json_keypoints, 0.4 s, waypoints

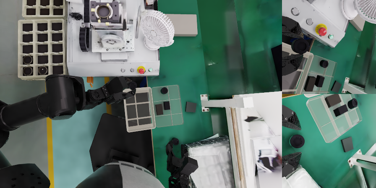R 179 -217 53, 61 -5 -79, -9 -100 0, 54. L 382 105 154, 49 -49 -72, -71 -70 -1, 37. Camera 279 79 884, 11 -4 -99, 31 -95 7
{"right": {"points": [105.8, -211.1, 148.2, 182.1, -180.3, 53.3, 175.8, -254.2, 53.2]}, "left": {"points": [322.8, 163.4, 239.9, 361.3, 84.4, 153.4, 402.0, 124.7, 153.7]}}

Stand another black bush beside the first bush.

{"right": {"points": [106.1, -210.9, 148.4, 182.2, -180.1, 53.4, 175.9, -254.0, 53.3]}, "left": {"points": [348.7, 56.4, 197.3, 391.3, -19.6, 111.9, 423.0, 10.9, 111.9]}}
